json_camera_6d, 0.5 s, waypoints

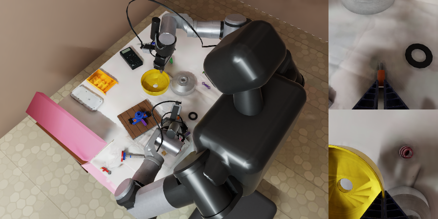R -14 -190 1317, -18 47 86, 43 -75 50, 3. L 65 51 1283, 23 -30 93, 96 24 -15, 10. Camera 1153, -1 -50 -86
{"right": {"position": [-0.014, -0.190, 1.317], "rotation": [-0.884, -0.462, 0.073, 0.434, -0.750, 0.499], "gripper": 0.003}, "left": {"position": [0.065, 0.051, 1.283], "rotation": [0.176, -0.922, -0.345, 0.958, 0.241, -0.155], "gripper": 0.010}}

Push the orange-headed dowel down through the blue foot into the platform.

{"right": {"position": [-0.014, -0.189, 1.317], "rotation": [-0.883, -0.464, 0.074, 0.435, -0.749, 0.499], "gripper": 0.000}, "left": {"position": [0.043, 0.025, 1.259], "rotation": [-0.089, -0.960, -0.264, 0.977, -0.032, -0.213], "gripper": 0.000}}
